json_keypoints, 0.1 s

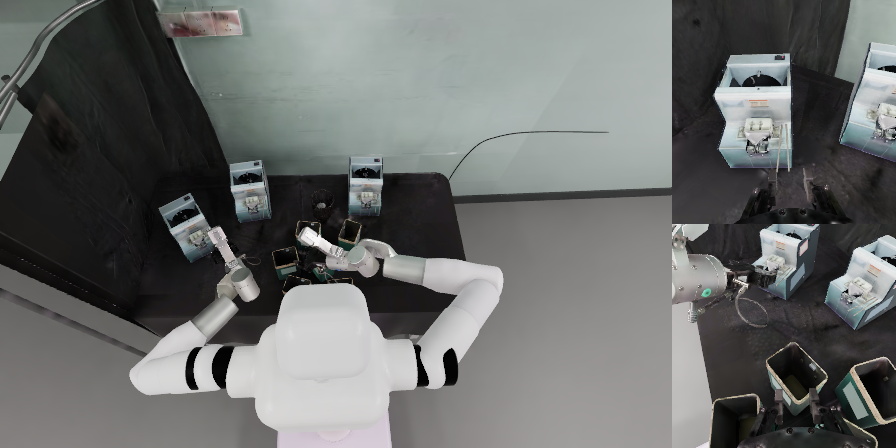R 377 73 182, 32 74 -59, 92 -39 2, 28. L 437 348 144, 72 51 -47, 57 -82 -1, 29. Camera -128 -20 1319, 48 -2 -88, -1 -100 1
{"right": {"points": [337.9, -15.5, 252.3, 354.4, 82.8, 181.2, 399.0, 64.1, 182.3]}, "left": {"points": [350.7, 286.9, 200.3, 451.1, 327.8, 143.4, 422.7, 368.3, 143.7]}}

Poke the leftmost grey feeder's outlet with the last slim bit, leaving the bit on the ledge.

{"done": true}
